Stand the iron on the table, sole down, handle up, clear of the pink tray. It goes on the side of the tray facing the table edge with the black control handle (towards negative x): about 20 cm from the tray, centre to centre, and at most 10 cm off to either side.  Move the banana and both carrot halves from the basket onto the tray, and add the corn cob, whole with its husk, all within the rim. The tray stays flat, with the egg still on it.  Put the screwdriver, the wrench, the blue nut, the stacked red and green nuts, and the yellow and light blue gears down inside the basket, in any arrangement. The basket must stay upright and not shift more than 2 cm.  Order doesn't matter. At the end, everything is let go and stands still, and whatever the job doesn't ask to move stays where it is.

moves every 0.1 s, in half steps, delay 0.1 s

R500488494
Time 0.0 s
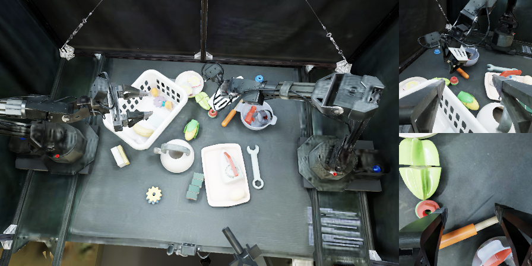C570 R526731364498595532577481560062 L467679334595520522525488404061

R500474490
R501442476500502502500
R498408462500506506500
R501400438500510510495
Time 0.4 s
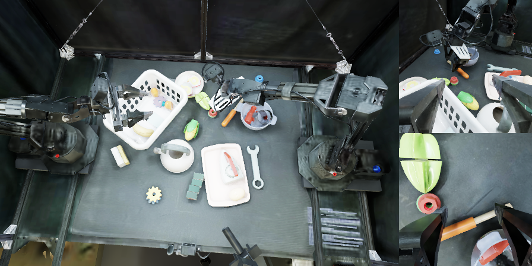C570 R527725360500595532577480560062 L467679334595520522525488404061

R502408418501514512495
R504432412498514510490
R508454412498512508493
R512464419498510506500
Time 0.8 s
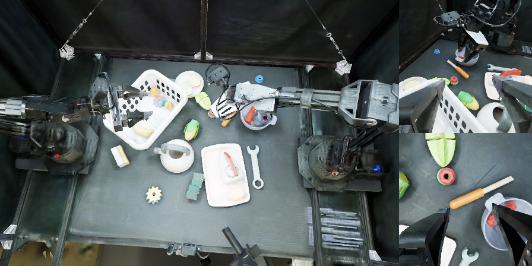C570 R528713346497595531583485554052 L467679334595520522525488404061

R512468421498510506494
R512468421498510506494
R511474429498510506500
R511472429498510506494
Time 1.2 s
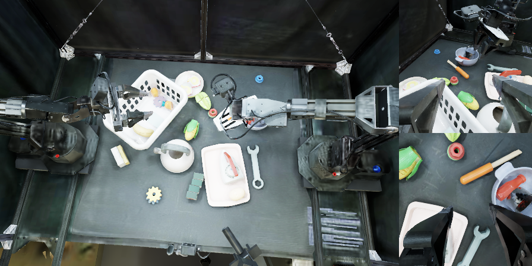C570 R530709334496595530586488550047 L467679334595520522525488404061

R512474425498510506494
R511478435498508504500
R509478434498508504500
R511476431500510504500
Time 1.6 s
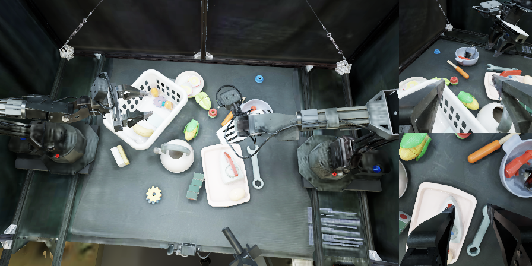C570 R531705321494595529588491546041 L467679334595520522525488404061

R509478439500508504500
R511478437500508504500
R509474435500510506500
R505476442498508506500
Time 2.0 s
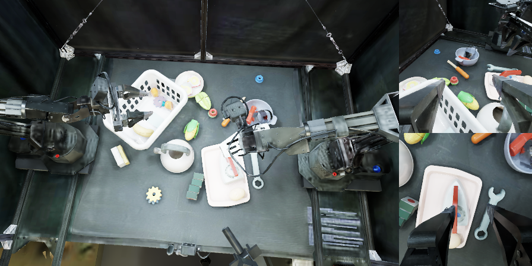C570 R534702308494596529591494540041 L467679334595520522525488404061

R503476438498506506500
R503474434498508506500
R499478444498506506500
R498492452
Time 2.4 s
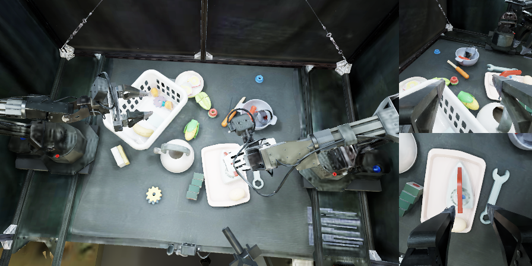C570 R535699297492596528592496538041 L467679334595520522525488404061

R498508460
R495526476
R494538492
R494544508
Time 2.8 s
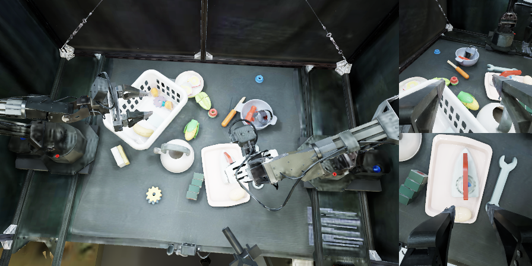C570 R535702291490596527593499538041 L467679334595520522525488404061

R496532510
R497528514
R497524516
R497524516
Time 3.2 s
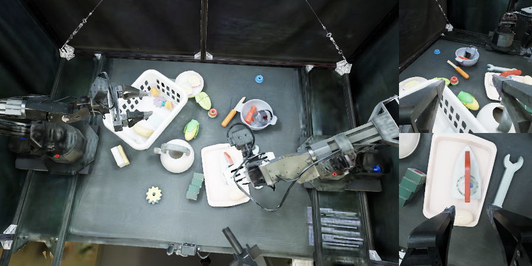C570 R534707292490596527592499539041 L467679334595520522525488404061

R499522516
R499520516
R499520518
R497520516
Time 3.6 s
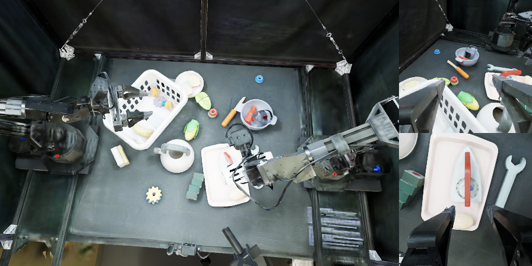C570 R534709292490596527592499539041 L467679334595520522525488404061

R499516514
R501510512
R500506510
R500504510
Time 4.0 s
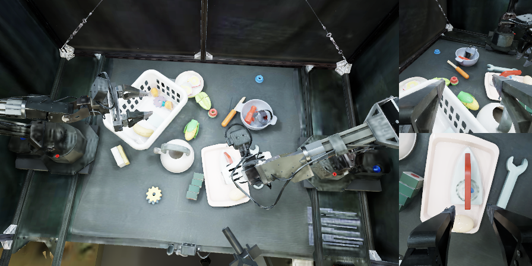C570 R533711293490596527592499538041 L467679334595520522525488404061

R500504510
R500504510
R500504508
R500502506
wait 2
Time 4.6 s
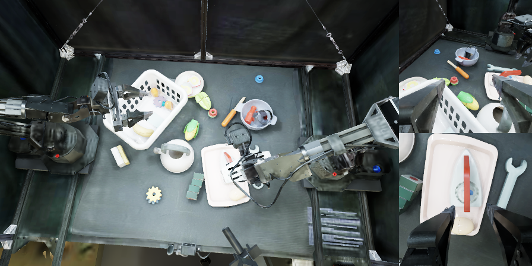C570 R533711294491596528593498537041 L467679334595520522525488404061

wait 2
R494516502500504500500
R488532505502506500500
R488546509
R490546510
R495540512
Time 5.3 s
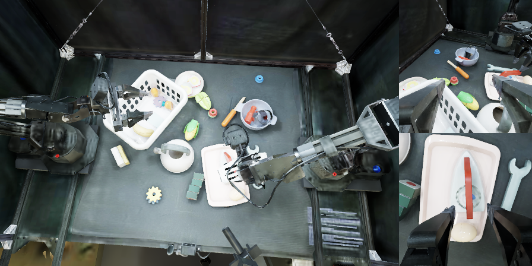C570 R532718296492595529594497534041 L467679334595520522525488404061

R494530508
R496526508
R496522506
R496518506
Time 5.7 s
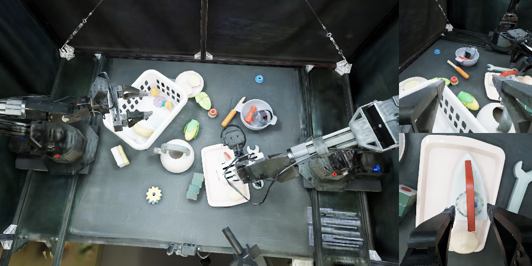C570 R531723297492595529594497534041 L467679334595520522525488404061

R498516504
R500516504
R500516504
R500514504
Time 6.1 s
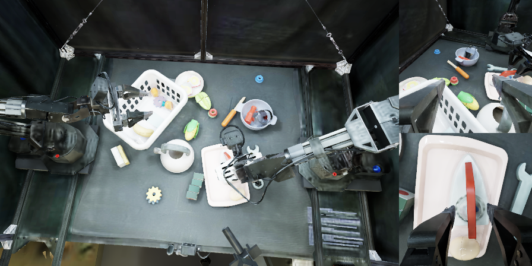C570 R531725298492595529594497534041 L467679334595520522525488404061

R498508502
R500504500
hold
hold
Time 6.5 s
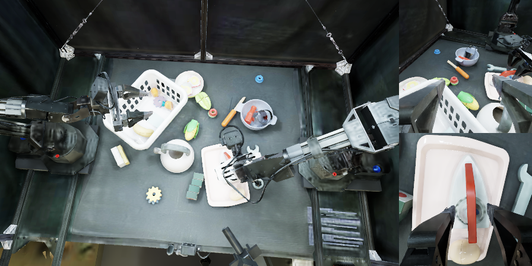C570 R531727298492595529594497534041 L467679334595520522525488404061

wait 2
R500500500500500500460
R500500500498500500460
R500498500500500500472
R500498500500500500491
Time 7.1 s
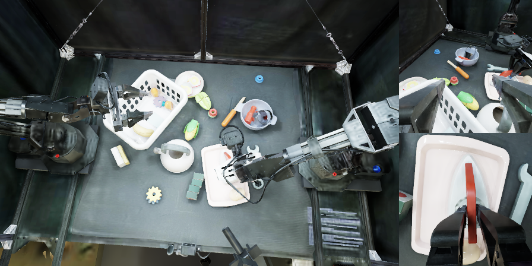C570 R531727298492595529594497534009 L467679334595520522525488404061

R498498500500500500491
R498498500500498500492
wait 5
R504488498
R510476494
R516454489498492500492
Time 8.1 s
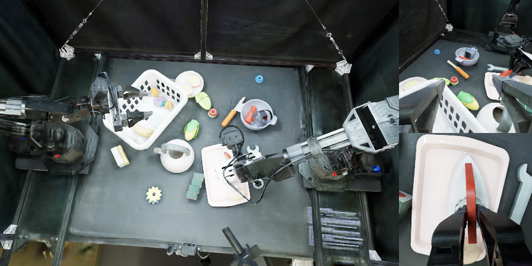C570 R531726298493596529594497534009 L467679334595520522525488404061

R519440483496482498492
R521436479494470498492
R523438475494460496492
R521438475494456496492
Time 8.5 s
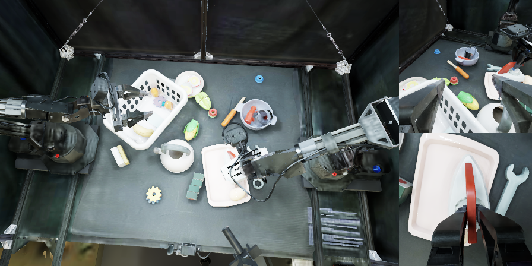C570 R535717297492596526589495546009 L467679334595520522525488404061

R521442471494456496492
R520442467494456496492
R518442463492456498492
R512450449492454500492
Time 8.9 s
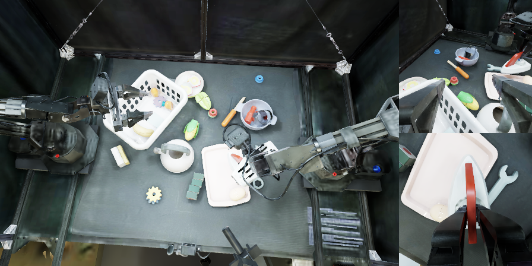C570 R539708294489597521573493568009 L467679334595520522525488404061

R507460442492454502492
R501478432494452502492
R499492428494452502492
R495502428494454504492
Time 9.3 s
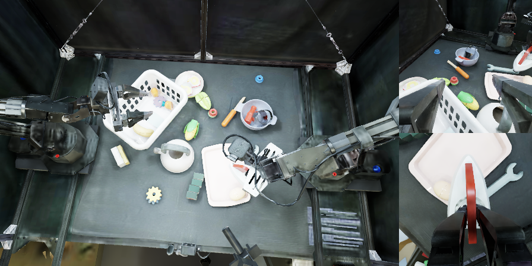C570 R541703285486598514551495586009 L467679334595520522525488404061

R492506426494454504492
R492512426496454504492
R494518426496454504492
R494518426496452504492
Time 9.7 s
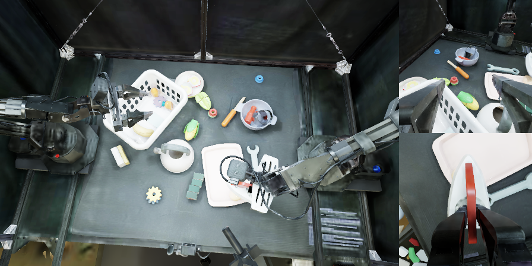C570 R540705272480598507523498597009 L467679334595520522525488404061

R494520426496452504492
R497520428498454506492
R497522428498454506492
R499524428498452508492
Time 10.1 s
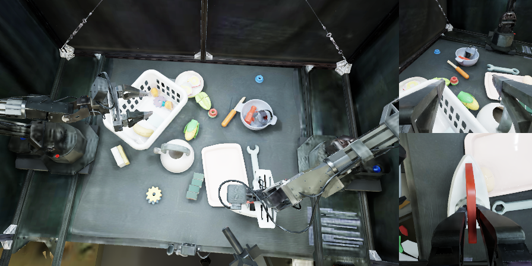C570 R539707262477597501498498600009 L467679334595520522525488404061

R499526428498454508492
R499530430498454508492
R501534432500454508492
R497542442500466506492
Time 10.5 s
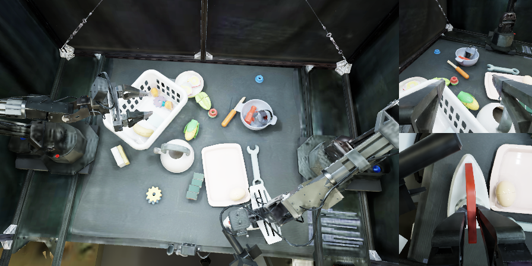C570 R538712250472596494467497594009 L467679334595520522525488404061

R500550454500480502492
R498548464498488502492
R499532476498492502492
R501526482498494502492
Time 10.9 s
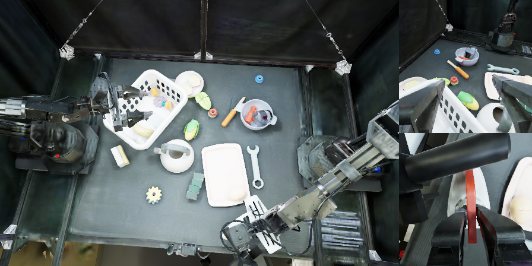C570 R537718245471595491460496591009 L467679334595520522525488404061

R503528488
R501526488
R504522490
R504520490
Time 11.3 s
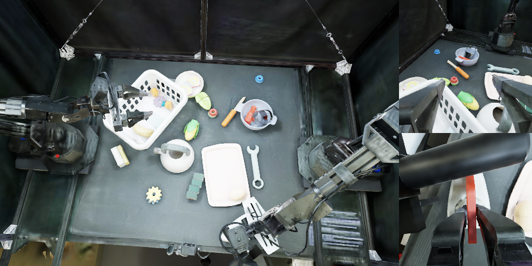C570 R536722244471595491458496591009 L467679334595520522525488404061

R504520490
R504522490
R502520490
R504516490
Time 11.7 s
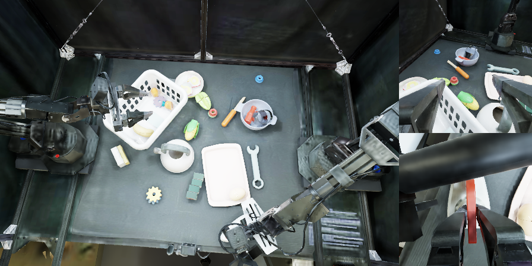C570 R536725244471595491457496590009 L467679334595520522525488404061

R504510492
R506506492
R504502492
R506504492
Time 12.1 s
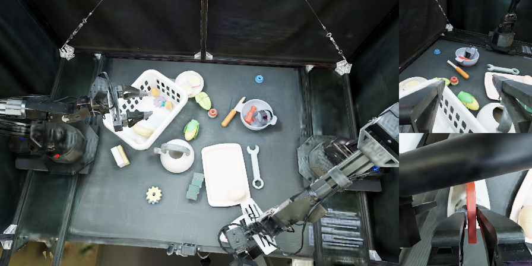C570 R536726243471595491457496590009 L467679334595520522525488404061

R506504492500500498524
R506504494500500500524
R504502494500500500518
hold
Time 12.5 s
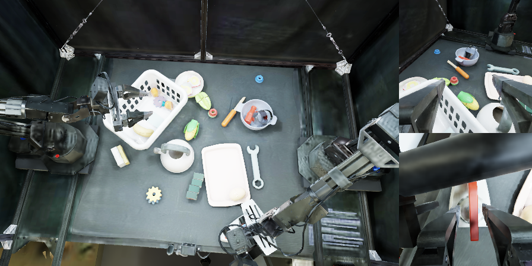C570 R536726243471595491458496591030 L467679334595520522525488404061

R502500496
R502500496
R502500496
R500498496
R502500496
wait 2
R504488500 L506508500498502506500
R504474502 L510516500497502512500
R508450508 L516524499493504520500
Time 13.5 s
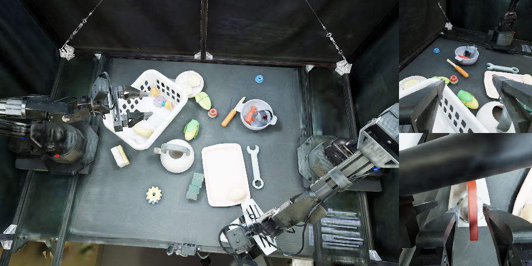C570 R537726243472596491458496591030 L467681334595523522525487404061

R509428512498502500500 L522526499491504526500
R503418530496510500500 L520532499491506528500
R502420548496516498500 L518530499489506527500
R496438550496516498500 L514520499493504520500
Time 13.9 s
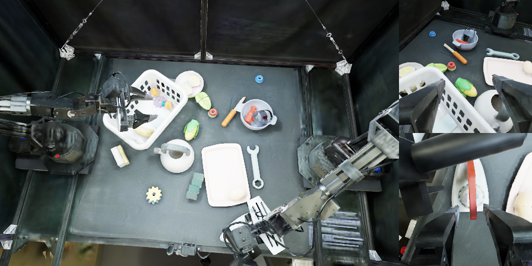C570 R541715246474596491461498592031 L470686334590540517524486404061

R495448562496520496500 L512520499493504520500
R497452572496522496500 L510524498491504522500
R497460566498520496500 L510518500493504518500
R504470576498522496500 L508516500495506518500
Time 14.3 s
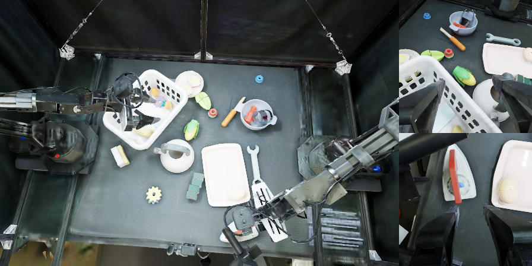C570 R541708254475596491469501595031 L471690333585550513524485404061

R510478584498522494500 L506518498497508522500
R510484574500518494500 L506514498497506518500
R510490578500520494500 L504516500503512522495
R516494583500522492500 L502520500509518526495
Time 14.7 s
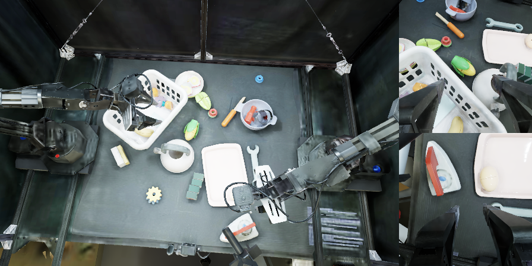C570 R542705265477597492479503598031 L471694333579561509521487403061

R511496570500518494500 L502512502509514520500
R511496572500518494500 L500514500509516520500
R516500575500520494500 L498516500511522525500
R518498589500524492500 L494520502511526529500
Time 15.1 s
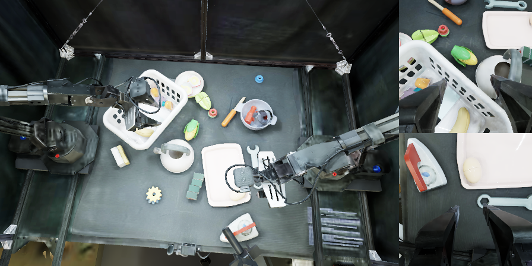C570 R545704277480598493490505599031 L471699333568573504511495401057

R518498591500524492500 L490520502512528531500
R520502587500522492500 L488518505510528532500
R520502583500522492500 L484518505508528532500
R520502581500522492500 L482514505505530530500
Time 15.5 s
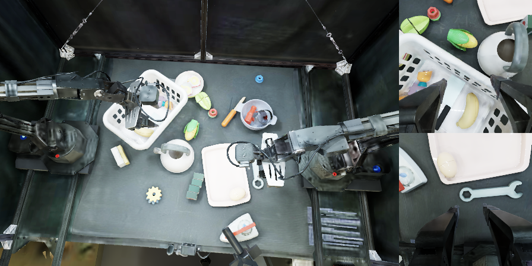C570 R547703289482598495501506600031 L469702333555584499496502400057

R522504579500522492500 L480510505505530530500
R522504577498522492500 L478508507503530530500
R524504577498522492500 L476506505503530528500
R522504577500522492500 L474504507501530528495
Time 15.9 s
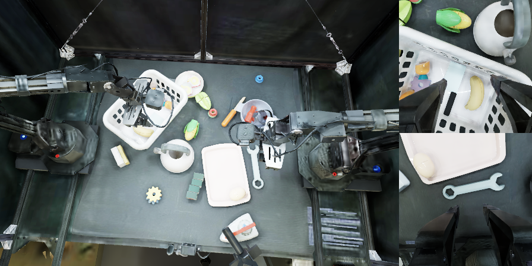C570 R550703301485599496513506599031 L465705334537593493477502403057

R524506577500522492500 L474502507499530528495
R524506577500522492500 L472498509497530528500
R524506579500522492500 L470496509495530526500
R522506579500522492500 L468492510493530526500
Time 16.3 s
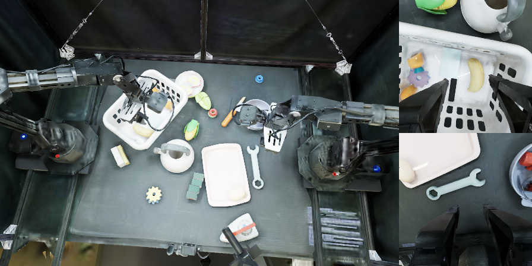C570 R553704313488599497524505597031 L460707335518598488459496409052

R522504581500522492500 L466490510491530526500
R520500585500522494500 L466486508491528524500
R522502589500524494500 L466484508489528525500
R524502593500526492500 L477484513491520518500
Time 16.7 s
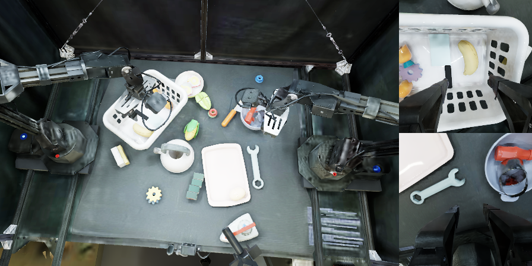C570 R557705326492600498536505593031 L454706337499598482445484418052

R524502593502526492500 L487482517492512510500
R519500567502518494500 L495484512496506504500
R519500565502516496500 L498510502
R522500575502520494500 L500532494
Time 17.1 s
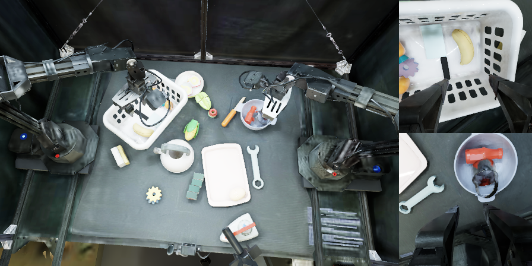C570 R560706339496600499547503588031 L452705340490597479441477423052

R521502571500520494500 L500536490
R526500577502520494500 L495544484
R526500581502522494500 L495552480
R528500589502524494500 L493556476
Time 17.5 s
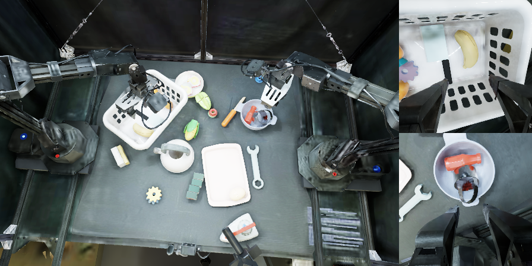C570 R562706349498600500556501583031 L452712340491597479441478422052

R532502591502524494500 L495550474
R532502593502522496500 L495544476
R533504595502522494500 L495542476
R527500569502516496500 L495528482
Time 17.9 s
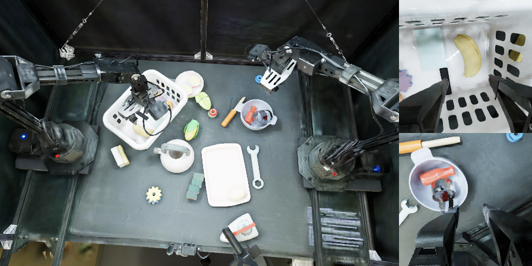C570 R566707365501600501567499575031 L452721337491597479441478422052

R527500563502512498500 L495514484
R527502561502508498500 L493506486
R529502563502506498500 L495502486
R529500553500506498500 L495500488
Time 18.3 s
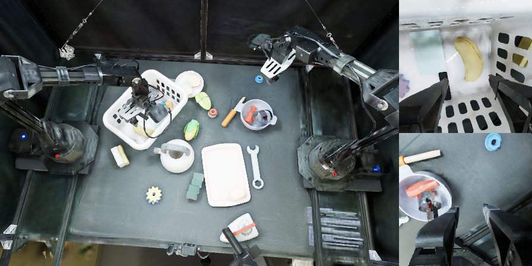C570 R568708374503600501569497572031 L452723337491597479441478422052

R526504545 L495500486
R524506537 L498500490
R524506531 L498498494
R521504527 L500496498
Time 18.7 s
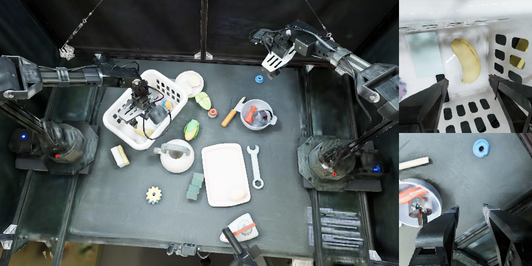C570 R570710379503600500570498571031 L451723336491597478440477423052

R523506527
R523504527
R521504525
R519502523
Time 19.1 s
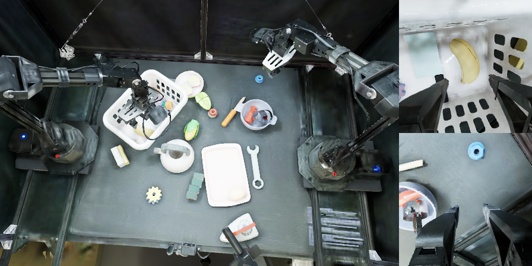C570 R571712381503600500570498571031 L451723335490597478440477423052

R517498521
R517496515
R517494513
R517494513
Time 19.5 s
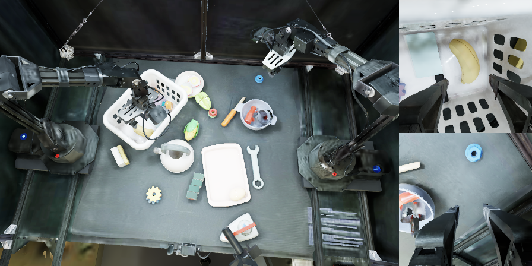C570 R571712382503600500570498571031 L451723335490597478440477423052

R517496511
R517494511
R512494509
R508496506
R504498502
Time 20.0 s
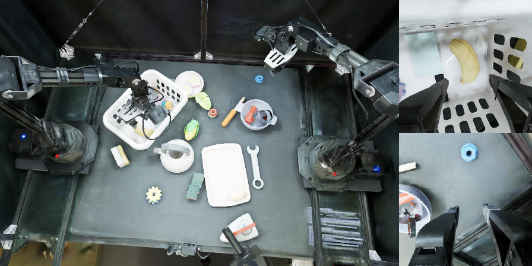C570 R573712383504600501571497570031 L451723335490597478440477423052

hold
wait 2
L496514498498498500500
L490526496496494502500
L488540491496494504500
